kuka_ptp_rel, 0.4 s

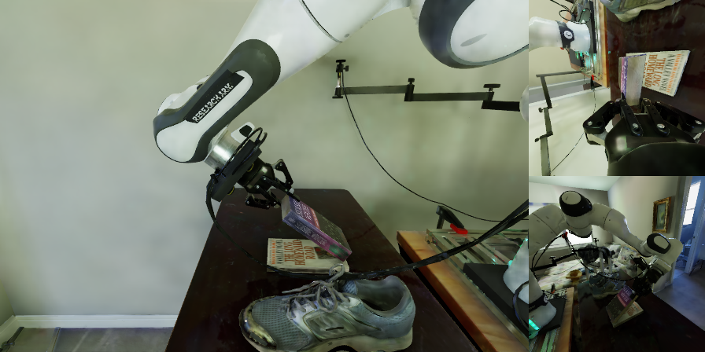R joints 24 57 -49 -85 15 79 57, 457 -173 124, -78 -8 -62, 62 2 -78, 29. Camera 483 389 384, 6 -94 -33, -100 -7 1

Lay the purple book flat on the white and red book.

PTP_REL {A1 -0.25, A2 -0.20, A3 0.37, A4 -0.01, A5 -0.29, A6 0.09, A7 0.18}
GRIP(0.4)
